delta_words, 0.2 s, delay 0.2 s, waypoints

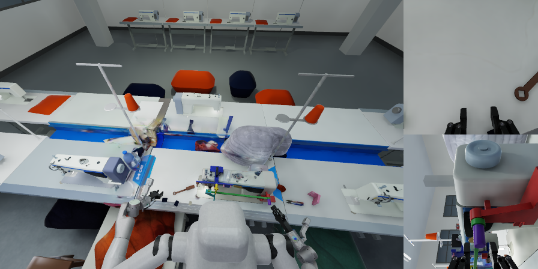R 447 1033 249, -40 -1 92, 0 100 1, 26. L -323 1155 393, 33 71 62, 93 -15 -33, 33. Camera 1210, 0 77 64, 100 1 0

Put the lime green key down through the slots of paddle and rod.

R away 1 tipaway 0 close 1 L left 113 up 4 away 1 ccw 12 tipleft 9 open 1
